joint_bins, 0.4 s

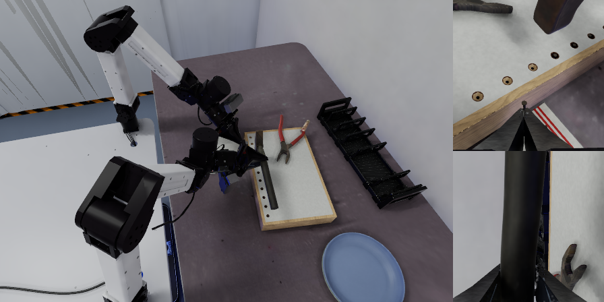R joints 51 109 54 37 56 109, 396 -35 134, 98 -10 -20, -19 9 -98, 21. L joints -22 93 44 11 24 6, 362 84 77, 50 -64 -58, -68 -71 19, 0. Camera 209 -374 719, 13 55 -82, 97 -23 0

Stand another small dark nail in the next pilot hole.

128 128 128 128 128 128 0 134 158 125 188 159 159 0
